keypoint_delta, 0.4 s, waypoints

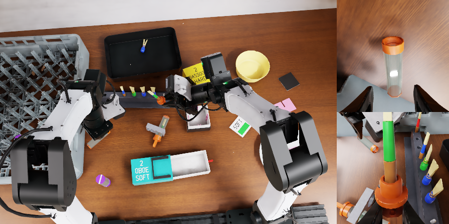R -17 787 338, -88 47 -1, -1 -2 100, 20. L -239 855 264, -13 99 -10, 68 1 -73, 39. Camera 915, -1 93 36, 100 1 0

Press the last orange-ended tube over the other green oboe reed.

R500500500500500505500500496 L494542494500500498500501498
